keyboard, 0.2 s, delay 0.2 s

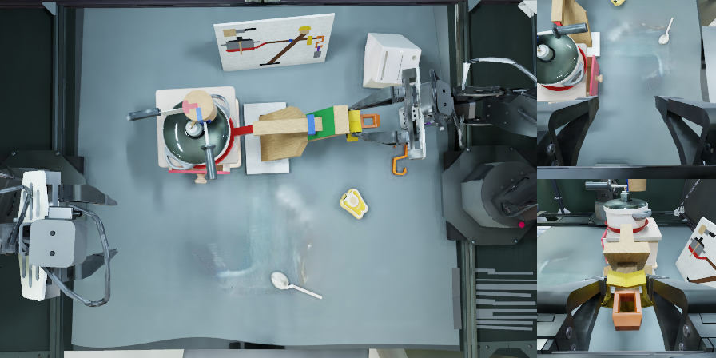R 163 688 133, -96 27 -6, -6 2 100, 38. L -217 563 -42, 58 82 0, 1 -1 -100, 60. Camera 848, 1 100 5, 100 -1 0

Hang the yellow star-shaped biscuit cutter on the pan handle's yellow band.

R> d1 r1 z18
